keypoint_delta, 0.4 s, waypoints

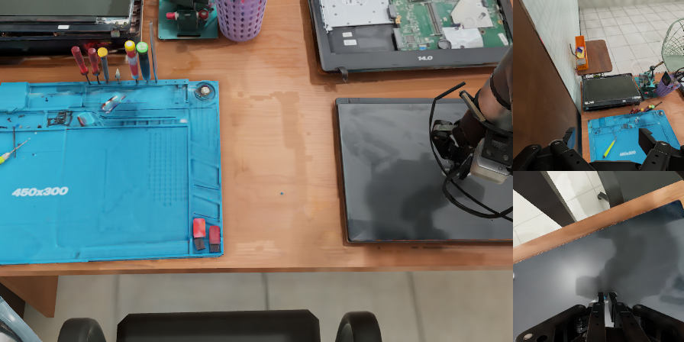R 325 791 383, 0 100 0, -94 0 35, 11. L -404 376 376, 3 83 56, 100 3 -9, 88. Camera 835, 3 90 43, 100 -4 0

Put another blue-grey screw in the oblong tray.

R501510500495499502503499499
